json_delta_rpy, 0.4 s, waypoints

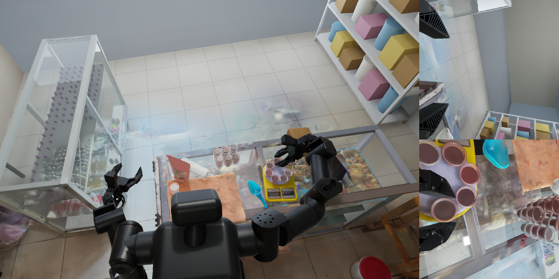R 486 -447 67, 8 49 -87, 99 -14 1, 43. L 480 337 138, 93 -26 -27, -27 -96 0, 103. Camera -176 -46 1328, 55 -2 -84, -6 -100 -1

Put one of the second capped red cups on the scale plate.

{"right": {"position": {"x": -1.7, "y": 2.8, "z": -6.1}, "rotation": {"roll": -0.1, "pitch": 0.3, "yaw": -0.1}, "grip": 0.38}}
